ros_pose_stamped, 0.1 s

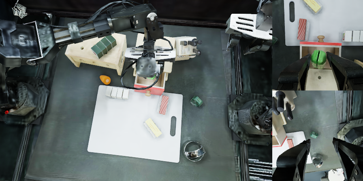R 172 -290 249, -1 -1 -100, -16 -99 1, 41. L 101 -40 156, -46 -11 -88, 1 99 -12, 29. Camera -104 -3 728, 25 2 -97, 8 -100 0
right_pose: {position: {x: 0.1724, y: -0.2897, z: 0.2490}, orientation: {x: 0.997, y: -0.083, z: -0.005, w: 0.004}}
right_gripper: {position: 0.0413}
left_pose: {position: {x: 0.1011, y: -0.0404, z: 0.1562}, orientation: {x: -0.018, y: -0.970, z: 0.060, w: 0.233}}
left_gripper: {position: 0.0293}

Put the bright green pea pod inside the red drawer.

right_pose: {position: {x: 0.1723, y: -0.2898, z: 0.2487}, orientation: {x: 0.997, y: -0.083, z: -0.005, w: 0.004}}
right_gripper: {position: 0.0419}
left_pose: {position: {x: 0.1021, y: -0.0406, z: 0.1320}, orientation: {x: -0.023, y: -0.975, z: 0.040, w: 0.217}}
left_gripper: {position: 0.0192}
